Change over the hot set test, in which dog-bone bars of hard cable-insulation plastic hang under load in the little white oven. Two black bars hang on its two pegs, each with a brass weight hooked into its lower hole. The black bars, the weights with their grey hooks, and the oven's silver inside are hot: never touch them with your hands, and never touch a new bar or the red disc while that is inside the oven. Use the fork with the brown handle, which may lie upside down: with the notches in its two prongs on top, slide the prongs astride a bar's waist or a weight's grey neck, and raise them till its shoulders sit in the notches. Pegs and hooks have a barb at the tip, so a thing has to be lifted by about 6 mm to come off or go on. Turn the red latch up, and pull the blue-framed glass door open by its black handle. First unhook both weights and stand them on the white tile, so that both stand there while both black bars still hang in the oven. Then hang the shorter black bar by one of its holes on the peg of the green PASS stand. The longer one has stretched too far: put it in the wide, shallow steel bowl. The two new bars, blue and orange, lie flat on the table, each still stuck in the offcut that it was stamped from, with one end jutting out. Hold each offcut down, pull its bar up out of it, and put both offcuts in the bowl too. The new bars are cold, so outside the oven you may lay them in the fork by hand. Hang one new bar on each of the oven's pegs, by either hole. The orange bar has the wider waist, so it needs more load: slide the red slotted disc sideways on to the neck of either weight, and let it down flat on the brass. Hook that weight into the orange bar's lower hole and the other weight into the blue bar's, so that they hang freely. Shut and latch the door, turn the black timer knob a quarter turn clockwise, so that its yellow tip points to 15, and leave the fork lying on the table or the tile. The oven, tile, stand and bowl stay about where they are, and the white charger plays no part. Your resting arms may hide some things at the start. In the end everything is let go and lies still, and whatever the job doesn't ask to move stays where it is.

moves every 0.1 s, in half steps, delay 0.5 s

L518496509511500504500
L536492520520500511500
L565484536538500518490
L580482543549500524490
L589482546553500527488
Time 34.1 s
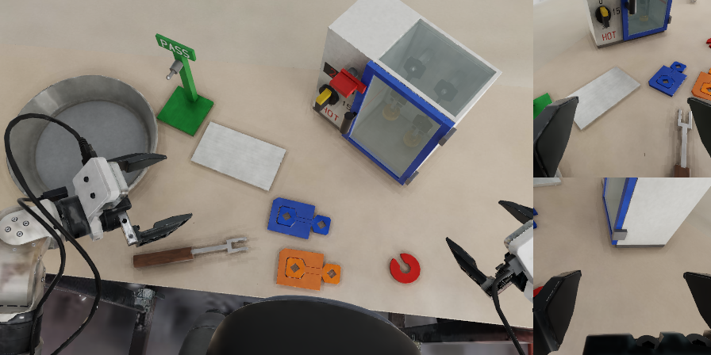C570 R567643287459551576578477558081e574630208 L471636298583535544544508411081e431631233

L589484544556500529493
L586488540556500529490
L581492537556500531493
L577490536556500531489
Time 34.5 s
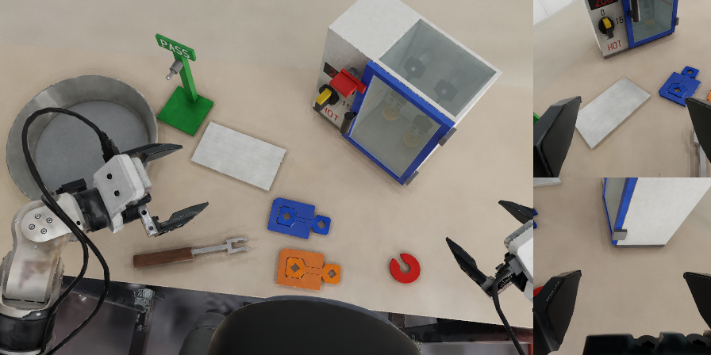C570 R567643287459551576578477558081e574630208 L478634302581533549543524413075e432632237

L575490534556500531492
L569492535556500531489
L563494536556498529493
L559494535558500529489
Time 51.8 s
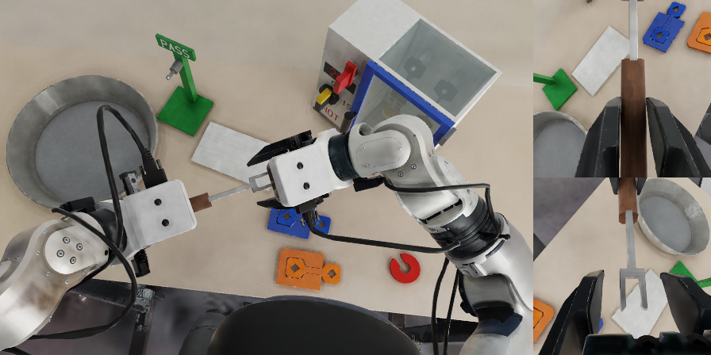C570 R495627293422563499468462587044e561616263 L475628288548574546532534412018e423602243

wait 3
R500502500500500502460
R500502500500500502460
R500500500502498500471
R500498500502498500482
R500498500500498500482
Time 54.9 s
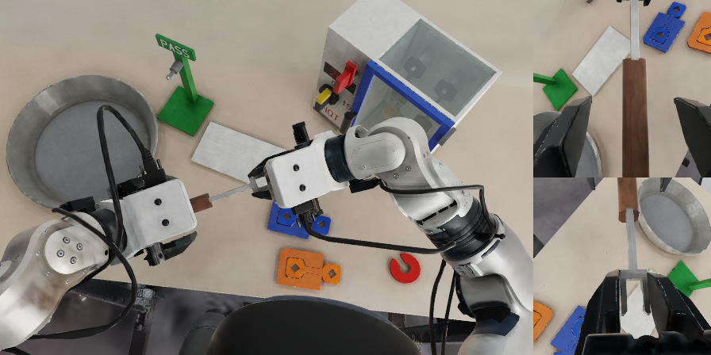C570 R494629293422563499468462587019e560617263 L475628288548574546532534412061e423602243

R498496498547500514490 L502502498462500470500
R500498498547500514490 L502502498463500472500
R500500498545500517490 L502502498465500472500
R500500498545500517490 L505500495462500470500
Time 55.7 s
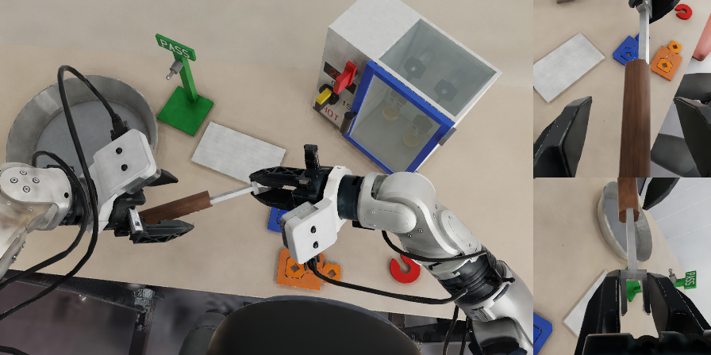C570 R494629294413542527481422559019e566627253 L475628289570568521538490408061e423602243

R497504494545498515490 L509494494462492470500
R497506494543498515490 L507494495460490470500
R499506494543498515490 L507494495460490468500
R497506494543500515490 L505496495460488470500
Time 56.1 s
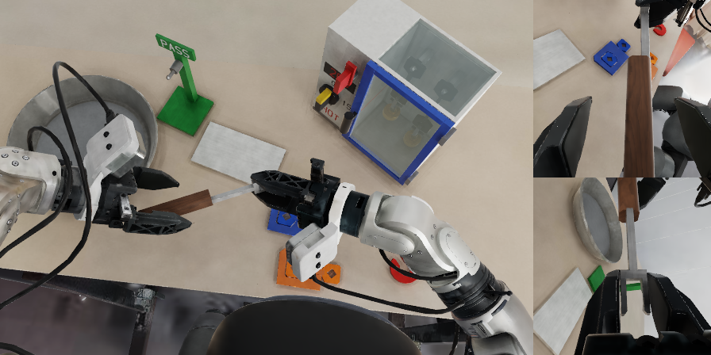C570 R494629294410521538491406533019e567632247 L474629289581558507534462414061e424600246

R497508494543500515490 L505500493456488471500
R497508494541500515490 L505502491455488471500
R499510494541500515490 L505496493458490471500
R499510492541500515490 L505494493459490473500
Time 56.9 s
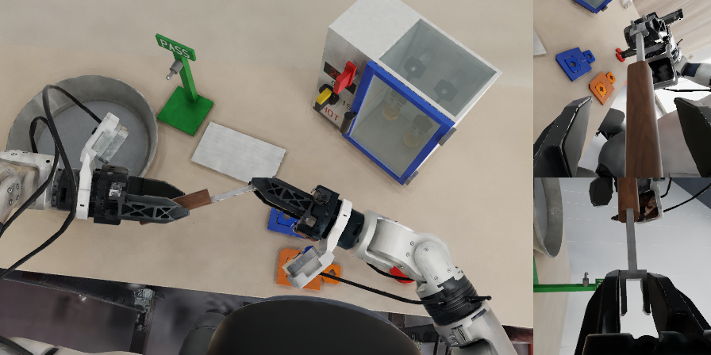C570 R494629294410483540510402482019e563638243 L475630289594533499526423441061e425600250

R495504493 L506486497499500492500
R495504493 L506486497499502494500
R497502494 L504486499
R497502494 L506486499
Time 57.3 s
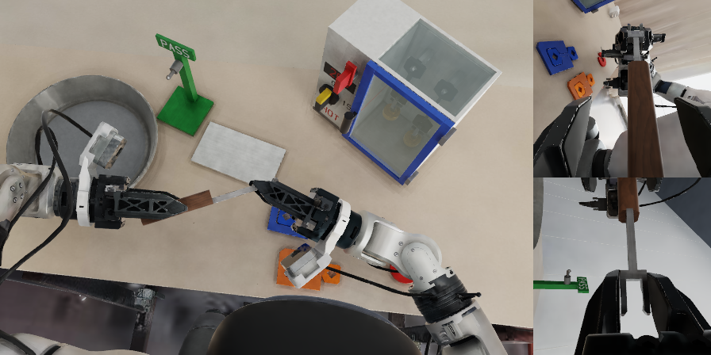C570 R494629294411471536515408464019e560639243 L475631289598518500517408465061e425605252

L504492497
L504494499
hold
hold
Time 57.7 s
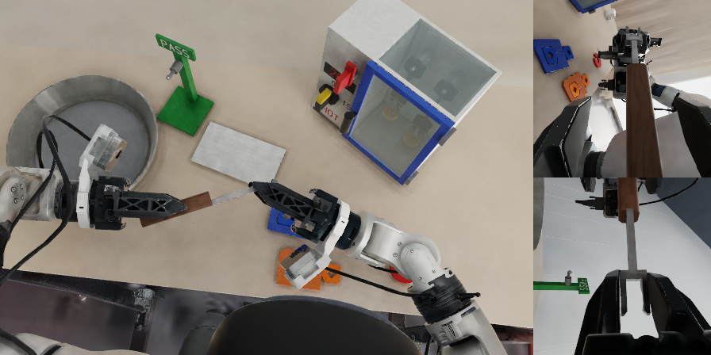C570 R494630294411471536515408464019e560639243 L475631289599515500515406468061e425606252

hold
hold
L504502497496500499475
L509504492491502497475
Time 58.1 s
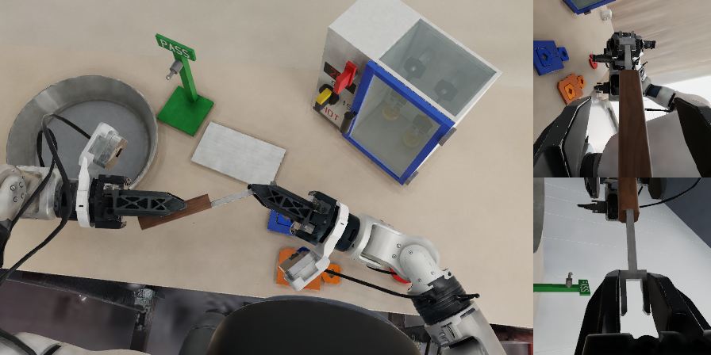C570 R494630294411471535516408465019e560640242 L476629289599514500513406468061e425606252

L511506492487502496485
L507506493491502497500
L503504495
hold
hold
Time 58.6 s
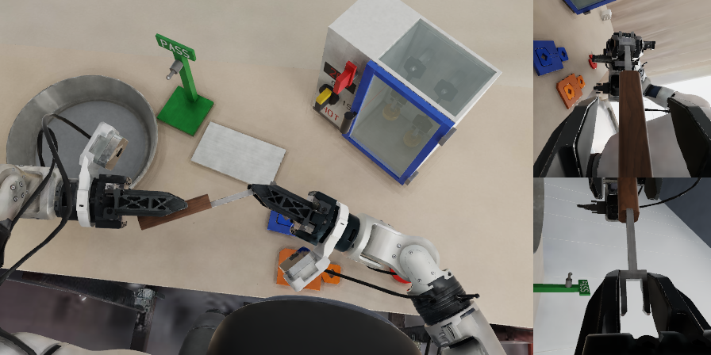C570 R494630294411471535516408465019e560640242 L476629289599513500513406469045e426606252

hold
hold
hold
L500502498498500500464
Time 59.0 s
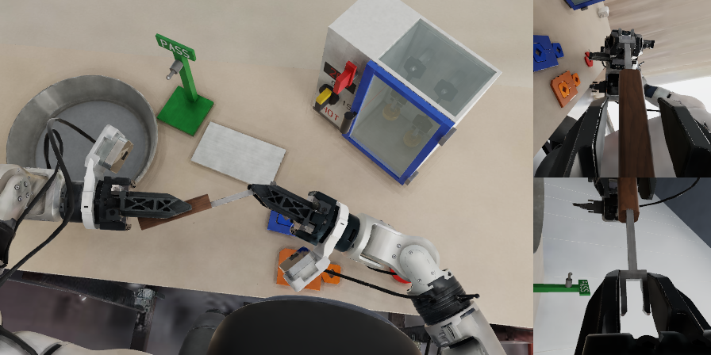C570 R494630294411471536516408465019e560640242 L477630288599512499511404473036e426607253

L500502500498500500464
L500502500500500500478
L500498500500500498482
L500498500500500498482
L500498500500500498482
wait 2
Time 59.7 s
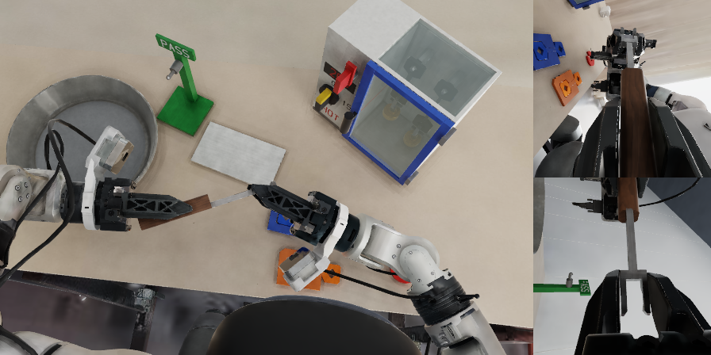C570 R494630293411471536516408465019e560640242 L477630288599513499512404473018e426607253

hold
hold
R500498502500500500527
R500498502500500500527
R500502502500500498522
R500504502
R500504502
R500504502
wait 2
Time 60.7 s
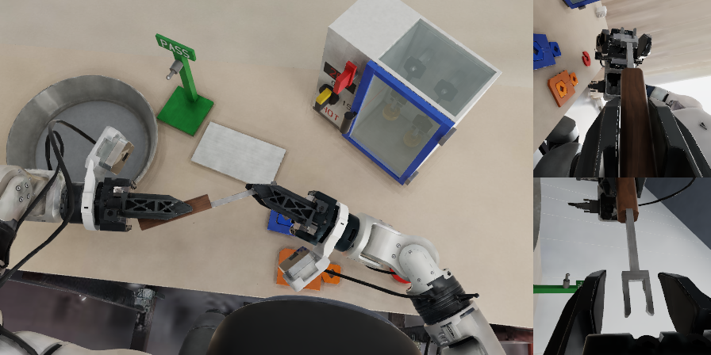C570 R494630293411470535517408465043e560640243 L477630287599510498510404474018e426608253

hold
hold
hold
R521500507 L496498501
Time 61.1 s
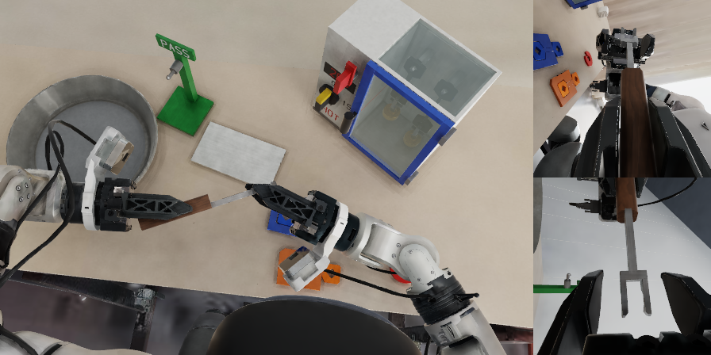C570 R494630293411470535517408465045e560639243 L477630288599511499511404474018e426608253

R541500513 L492498499
R567498515495502505500 L488500500509498505490
R579494511490502510500 L488506502516496509490
R601490499475506520500 L495508505536494518490
R618486490463508533500 L501508508550492522490
R610478491455508544500 L506504511561492524490e488486455
R595470500455508548500 L511494516567492523490e488512451
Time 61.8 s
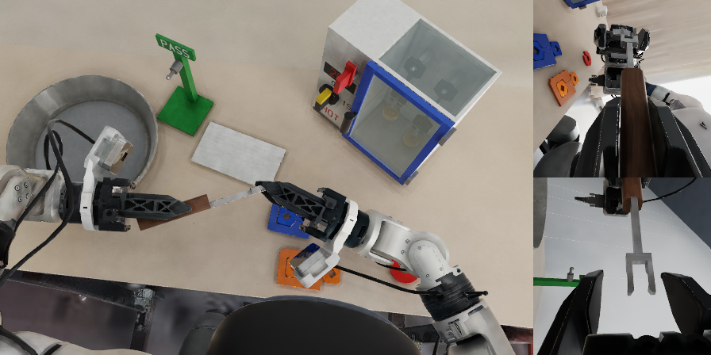C570 R498631295411472535515408465045e563638242 L476630287599511499511404473018e426607252

R575470510456508550500 L510490521571492524490
R565476513458508550500 L503494520572492530490
R550480520458510550500 L503498520570492531490
R540486522455510548500 L501504516566490531490
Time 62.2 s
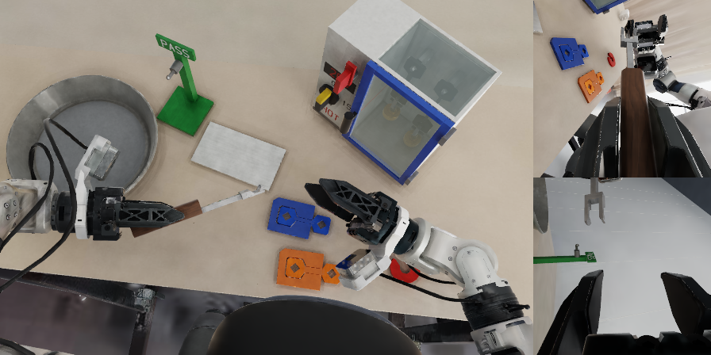C570 R515630295416469544524405480045e570634238 L474634287597525507525412460018e424603247

R529490528453512548500 L500508512564490532490
R521490529453512548500 L498510511562490532490
R513496530453514547500 L500510510560490530490
R509500531450516543500 L500510510556490529490
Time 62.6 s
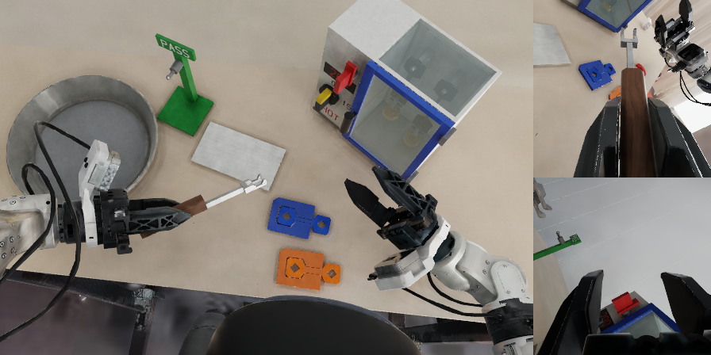C570 R527626296428460557549413502045e573633233 L475635289592533523539436434018e422607237

R501508532450518541500 L501508506545492525490
R495512531450520539500 L502508502534496519490
R491518532449524537500 L502506500518498511490
R489522530451526535500 L500506498509500507490
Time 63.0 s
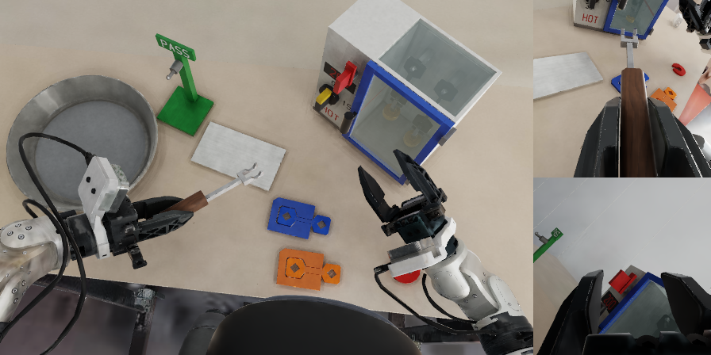C570 R532623300444459572572433518045e573633230 L474636291583537541552470420018e423613229

R486530527451530533496 L501506496
R484532525452532528500 L501506496
R481538521453536524500 L501506496
R481542519453540522500 L501504496
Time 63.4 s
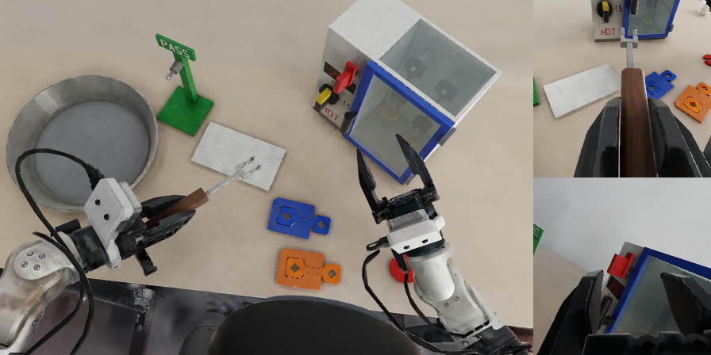C570 R532623306462470587588460525045e572635228 L475636292577535553558497418018e425617223

R484544515458540517500 L502504498
R488544512462540513500
R495536509471534507500
R497532507477526506500
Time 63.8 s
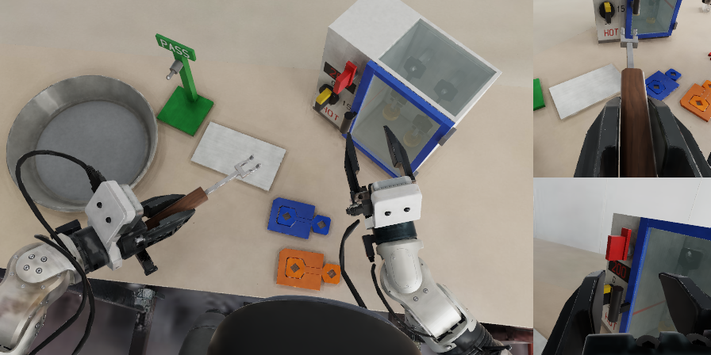C570 R529626312483490598598485515042e567639232 L474637292576535554558500418018e425617223

R502520502488516500500
R500510500494508499500
hold
hold
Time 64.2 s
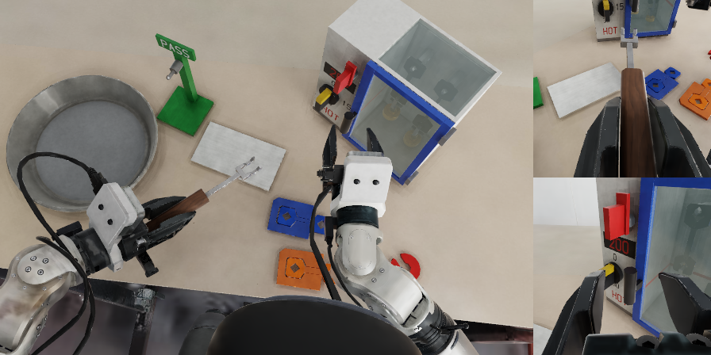C570 R525632315505513599600500495042e555643240 L475637292576536554558500418018e425617222

hold
hold
hold
hold
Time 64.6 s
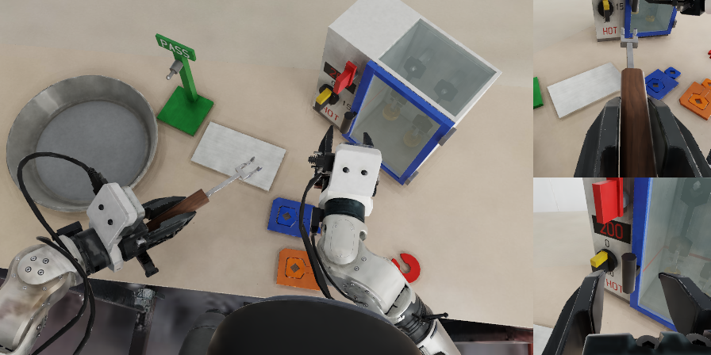C570 R526635316514521597599500485042e549644243 L475637292576536554558500418018e425617222

hold
hold
hold
R502504512500500500489
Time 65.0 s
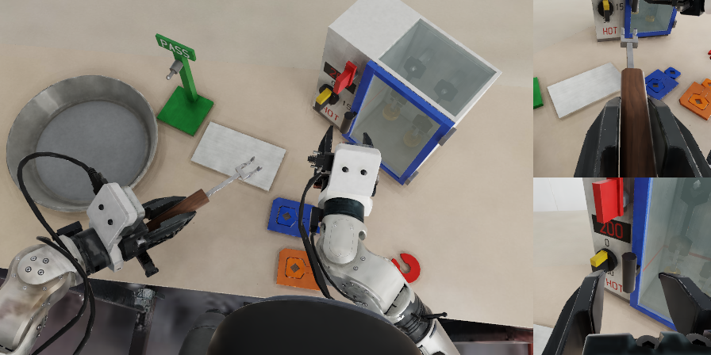C570 R526635316514522597599500485042e549644243 L475637292576536554558500418018e425617222

R502510524500500500489
R505514530500500502494
R506510521
R505506517502500502495
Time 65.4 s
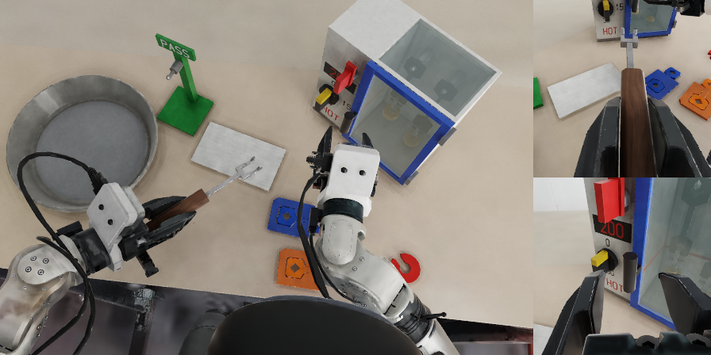C570 R525635316514521597599500485042e549644243 L475637292576536554558500418018e425617222

R505502517502500500495
R503502520
R505502519
R505504517
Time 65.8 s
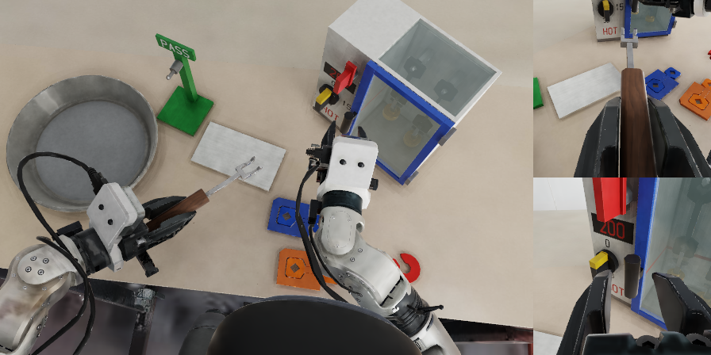C570 R526637319515522597599500485032e549644244 L475637292576535554558500418018e425617222

R505502515
R504500510
R503498506
R503498504
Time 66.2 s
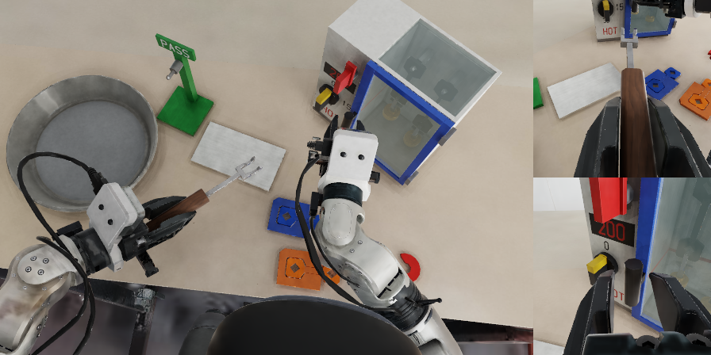C570 R526638322515521597599499485027e548643245 L475637292576535554558500418018e425617222

R502498502
R502496502
R500496502
R500496502
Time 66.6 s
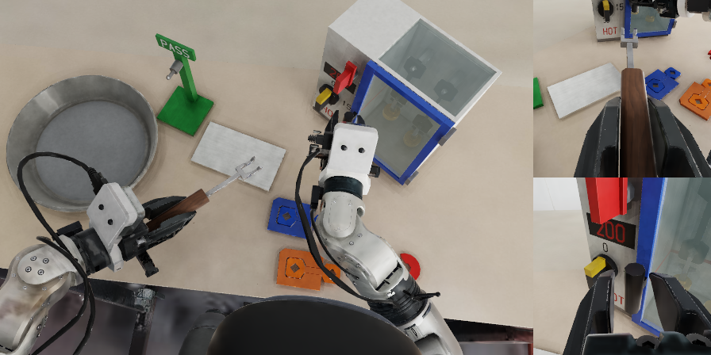C570 R526639324515521597599499485027e548643246 L475637292576535554558500418018e425617222

R500498502500500502495
R500498500500500500495
R500500500500500500494
R500500500500500500494
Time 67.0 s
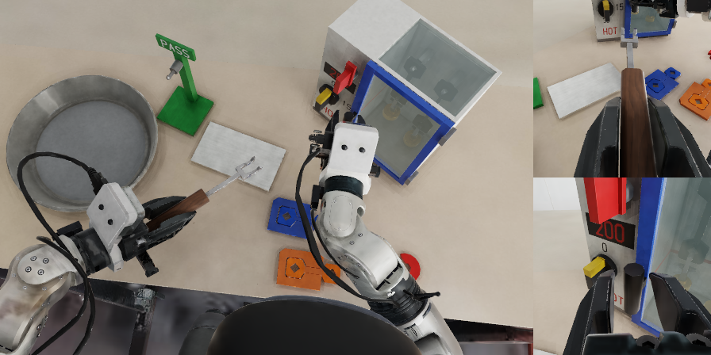C570 R527639324515521597599499485027e548643246 L475637292576535554558500418018e425617222

R500500500500500500494
R500500500500500500494
R500500500500500500494
R500500500500500500495
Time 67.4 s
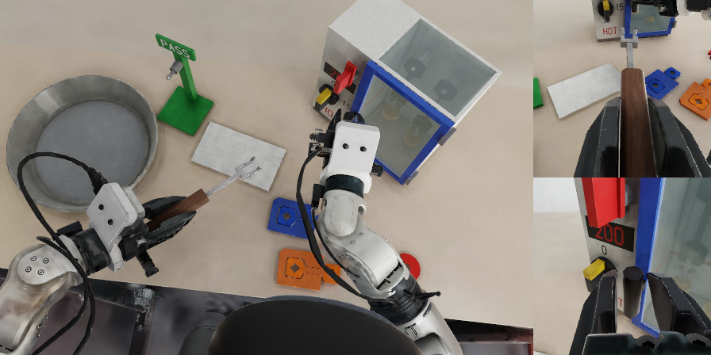C570 R527638325515521597599500485022e548643247 L475637292576535554558500418018e425617222

R500500500500500500495
R500500500500500500495
R500500500500500500495
R494500487500494500507
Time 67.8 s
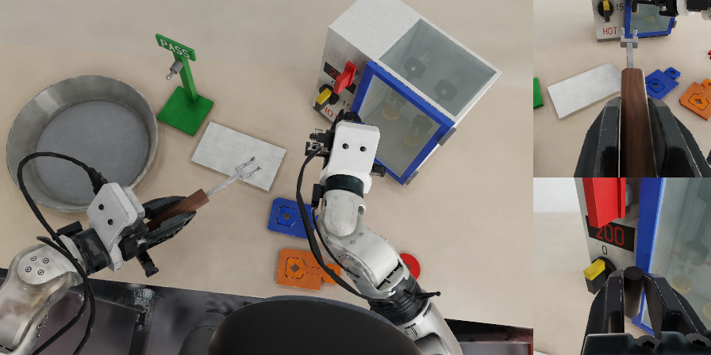C570 R527638325515521597599500485014e548643247 L475637292576535554558500418018e425617222

R488500476500488500500
R479500461500482500500
R478500455500480500500
R478500445500476500500
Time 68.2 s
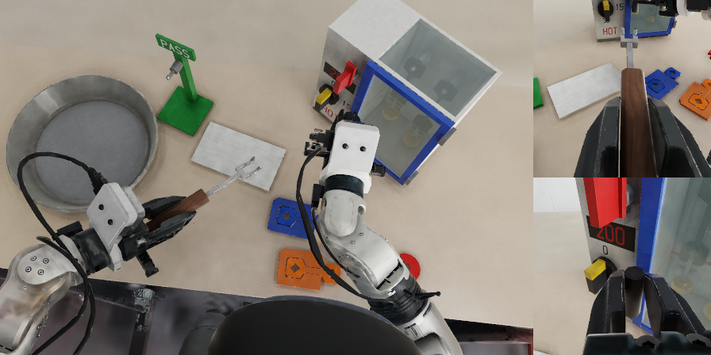C570 R527638325514521597599500485014e548643246 L475637292576535554558500418018e425617222

R481500436498472500500
R488500429498470500500
R494498428500470502500
R502498429500470502500
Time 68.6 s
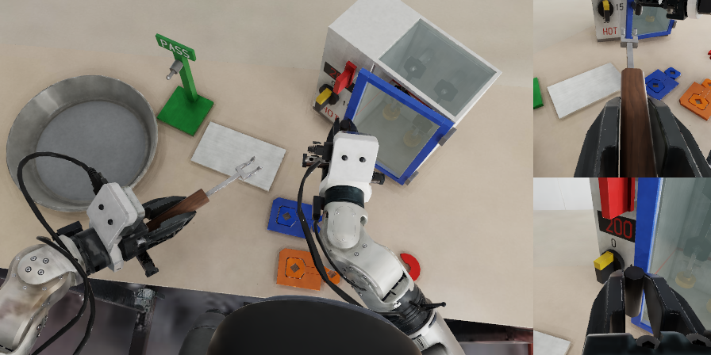C570 R524638320508521598600500492014e550644243 L475637292576535554558500418018e425617222

R508498430500470502500
R517498432500470502500
R523496435500472502500
R533496442500476502500
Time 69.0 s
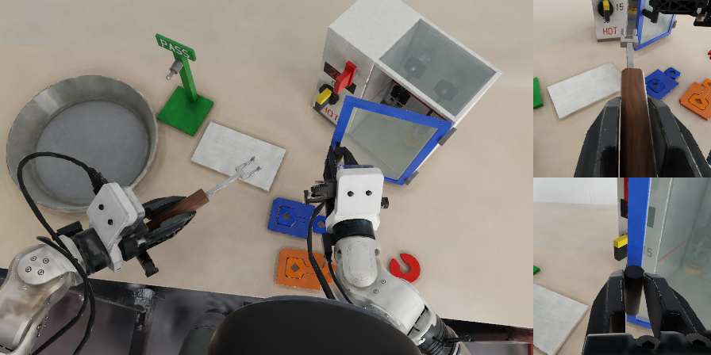C570 R522638309491521597600500509014e557644235 L475637292576535554558500418018e425617222

R539494445500480502500
R547492452502484502500e539420430
R551492457502488502500e532418438
R559492464502488502500
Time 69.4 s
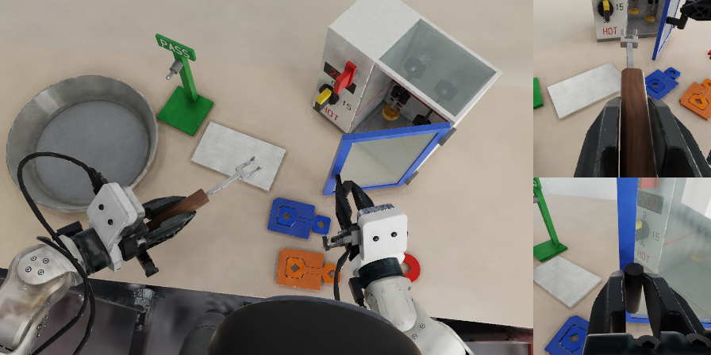C570 R524638297474521594596500527013e568639222 L475637292576535554558500418018e425617222

R564492469503490504500
R569492478502490502514
R572492484502490502500
R571492490504492499500
